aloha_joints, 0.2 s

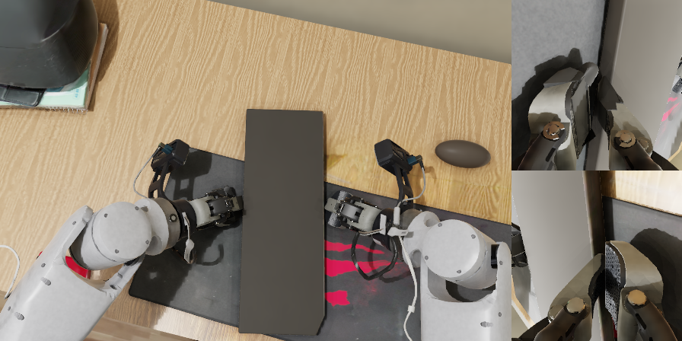R joints -72 -84 79 -86 -38 7 69, 435 -32 18, 28 71 -65, 6 -69 -72, 0. L joints 87 -66 -73 -101 12 25 -41, 402 120 17, 49 -56 -67, 28 -63 73, 0. Camera 223 44 873, 27 7 -96, 23 -97 0
[1.522, -1.160, -1.269, -1.769, 0.207, 0.435, -0.709, 0.00, -1.260, -1.474, 1.386, -1.499, -0.664, 0.126, 1.208, 0.00]

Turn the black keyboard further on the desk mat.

[1.645, -1.229, -1.278, -1.890, 0.220, 0.499, -0.593, 0.00, -1.110, -1.489, 1.338, -1.325, -0.627, -0.009, 1.258, 0.00]
